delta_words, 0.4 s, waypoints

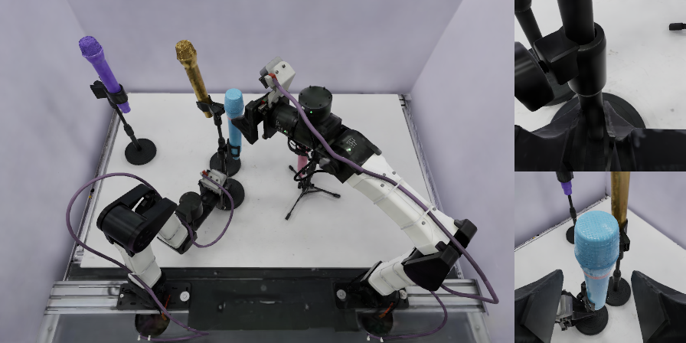R -25 539 477, -77 12 62, 63 5 77, 68. L -98 893 489, 50 13 86, 87 -1 -50, 15. Camera 960, 0 86 51, 100 0 0

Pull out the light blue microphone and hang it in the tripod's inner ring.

R left 20 up 10 away 17 tipaway 1 tipleft 2 L right 0 tipaway 0 close 15
